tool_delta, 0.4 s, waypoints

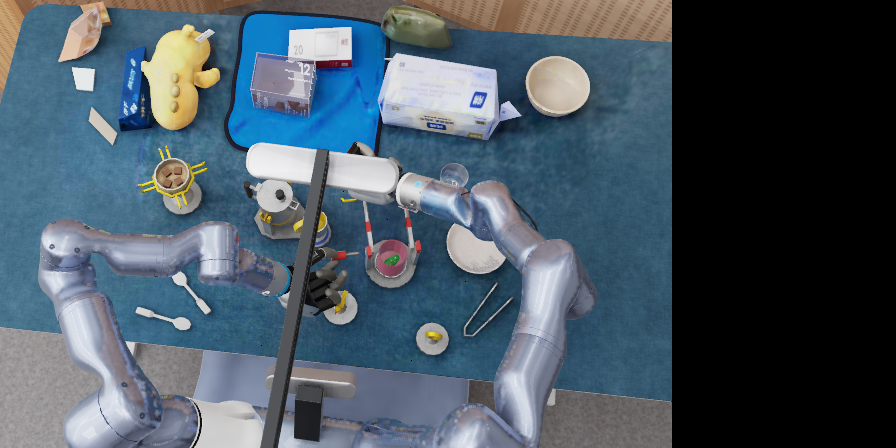R 81 1411 603, 32 80 51, -94 32 8, 33, tips -16 98 119, -32 128 137, -27 82 75, -44 82 67, -61 88 57. L 0 1408 423, 40 23 89, 2 97 -26, 13, tips 28 97 108, 58 117 132, 54 83 87, 90 89 99, 80 91 59. Camera 1505, 0 95 32, 100 0 0

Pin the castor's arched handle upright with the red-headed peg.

R511506519500500500498t500500500i500500500 L500500500500500500487t500500500i500500500m500500500
